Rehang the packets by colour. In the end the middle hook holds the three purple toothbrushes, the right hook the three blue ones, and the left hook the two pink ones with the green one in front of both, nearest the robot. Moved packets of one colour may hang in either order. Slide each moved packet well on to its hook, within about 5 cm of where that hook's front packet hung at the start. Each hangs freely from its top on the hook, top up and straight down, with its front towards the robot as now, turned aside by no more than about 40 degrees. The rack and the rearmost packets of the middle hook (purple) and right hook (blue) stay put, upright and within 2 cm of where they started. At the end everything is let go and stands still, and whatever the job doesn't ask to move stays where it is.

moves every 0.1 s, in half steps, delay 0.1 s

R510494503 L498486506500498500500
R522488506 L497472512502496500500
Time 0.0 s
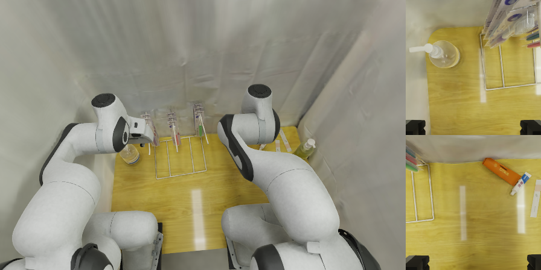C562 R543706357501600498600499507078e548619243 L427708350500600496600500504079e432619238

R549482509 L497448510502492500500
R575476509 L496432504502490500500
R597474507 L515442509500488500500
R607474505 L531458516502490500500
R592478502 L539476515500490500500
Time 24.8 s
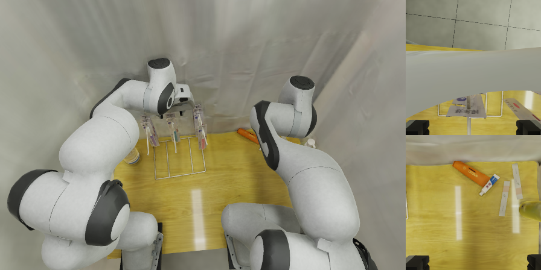C562 R572699359501600498600500507078e547619245 L467703382500600498599500516072e437613273

L486524495
L488522499
L490520501
L492522503
L492524505
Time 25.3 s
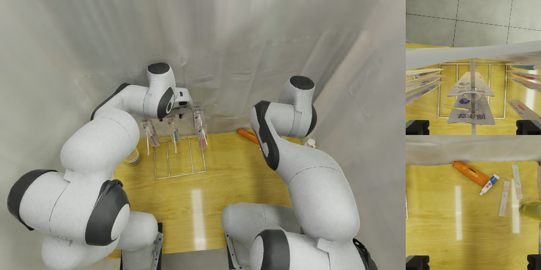C562 R572699359501600498600500507078e547619245 L466706381500600499599500516072e437613273

L494526504
L495524508
L497522510
L497518508
L496514506
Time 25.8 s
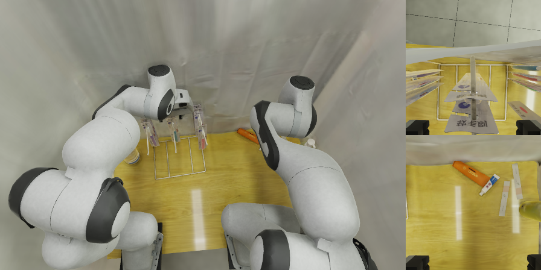C562 R572699359501600498600500507078e547619245 L466708381500600499599500516072e437613274

L496512506
L496510504
L496510504
L496510504
L496508504
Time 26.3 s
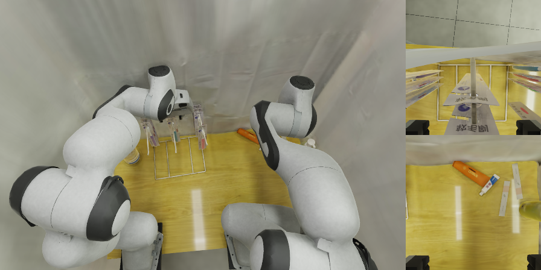C562 R572699359501600498600500507078e547619245 L465709382500600499599500516072e437613275

L498504502
hold
hold
L502496500
L502496500
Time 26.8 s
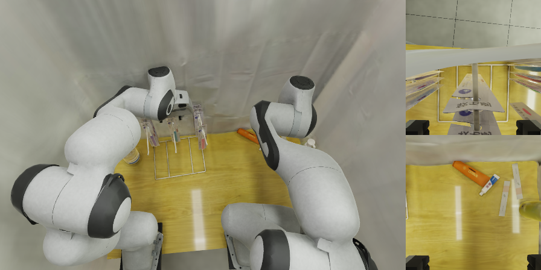C562 R572699359501600498600500507078e547619245 L465710382500600499599500515072e437613276

L500496500
L500496500
L500496500
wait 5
L500498498500500500495
L500498498500500500495
L500498498500500500495
L500498498500500500495
L500498498500500500495
L500498498500500500495
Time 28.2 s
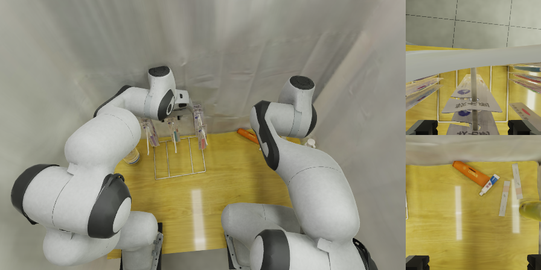C562 R572699359501600498600500507078e547619245 L465710382500600499599500515055e437613276

L500498498500500500495
L500498498500500500495
L500498498500500500495
L500498498500500500495
L500498498500500500495
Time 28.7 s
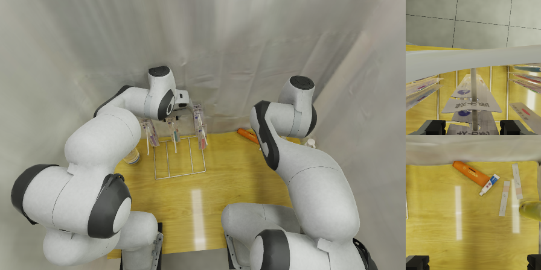C562 R572699359501600498600500507078e547619245 L465710382500600499599500515041e437613276

L500498498500500500495
L500500498500500500495
L500500498500500500495
L500494502500500500507
L502488504
